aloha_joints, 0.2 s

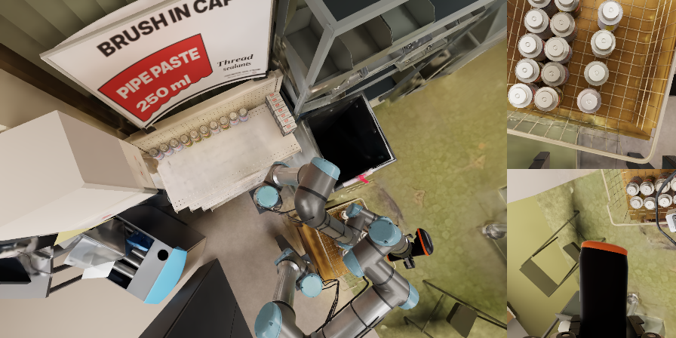R joints 110 -112 97 -92 -135 26, 363 -174 519, 45 -59 -67, 35 81 -48, 39. L joints 35 -72 112 -131 -94 -150, 402 -122 59, -6 -6 -100, -99 -9 6, 88. Camera -73 251 1365, 6 14 -99, 90 -44 -1
[0.619, -1.264, 1.956, -2.284, -1.649, -2.617, 1.00, 1.929, -1.962, 1.690, -1.606, -2.361, 0.453, 0.45]

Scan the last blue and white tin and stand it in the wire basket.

[0.684, -1.413, 1.991, -2.161, -1.646, -2.622, 1.00, 1.929, -1.962, 1.690, -1.606, -2.361, 0.453, 0.00]
